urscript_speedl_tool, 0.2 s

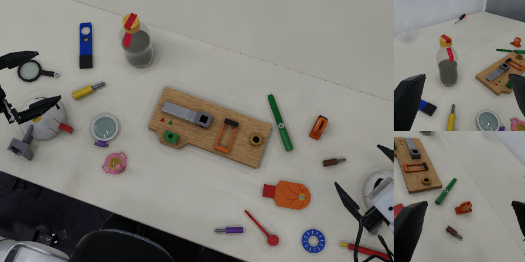R 260 761 139, -49 40 77, 71 -33 62, 82. L -249 743 286, 85 21 48, 49 -1 -87, 82. Camera 941, 0 97 26, 100 0 0

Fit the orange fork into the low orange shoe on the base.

speedl(in_tool([-0.020, 0.000, 0.046, 0.27, -0.23, -0.59]), a=5) # right
rq_move(0) # right
speedl(in_tool([0.000, 0.000, 0.000, 0.00, 0.00, 0.00]), a=5) # left
rq_move(0) # left
